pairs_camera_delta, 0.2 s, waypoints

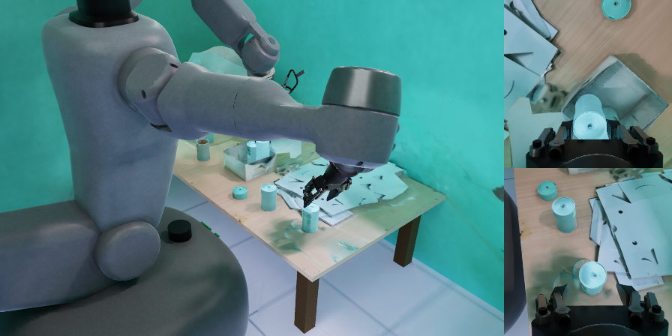R 157 82 1163, -22 52 82, 90 -22 38, 64. L 33 -78 1443, 4 74 68, -99 -8 14, 40. Camera 755, -1 -86 -50

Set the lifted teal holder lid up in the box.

R: position x=+0 y=+0 z=+0 grip=+1 | L: position x=+2 y=+14 z=+8 rotation rx=+0.0 ry=+0.0 rz=-0.3 grip=-40
